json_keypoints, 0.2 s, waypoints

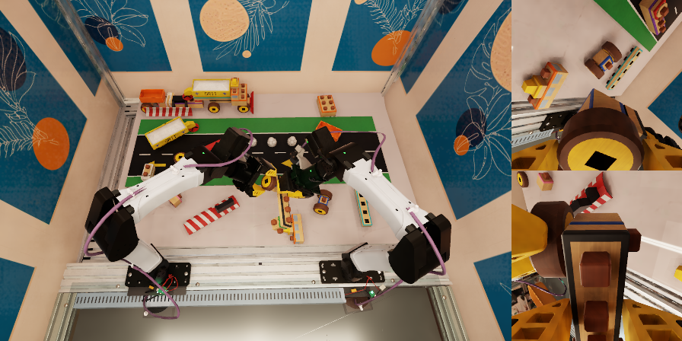R 194 -90 194, -7 68 -73, 2 -73 -68, 31. L 228 -39 193, 3 -73 -68, 56 -55 62, 51. Camera -166 -1 943, 50 -1 -87, -1 -100 0
{"right": {"points": [201.6, -172.0, 281.7, 193.3, -71.7, 211.5, 194.0, -109.0, 176.7]}, "left": {"points": [224.8, 49.2, 274.4, 248.2, -58.4, 215.1, 208.5, -19.5, 171.1]}}

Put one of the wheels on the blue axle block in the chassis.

{"right": {"points": [203.6, -165.2, 295.7, 195.4, -67.1, 226.5, 197.6, -79.7, 211.2]}, "left": {"points": [228.4, 43.3, 272.4, 233.7, -48.7, 194.0, 216.4, -30.1, 176.9]}}
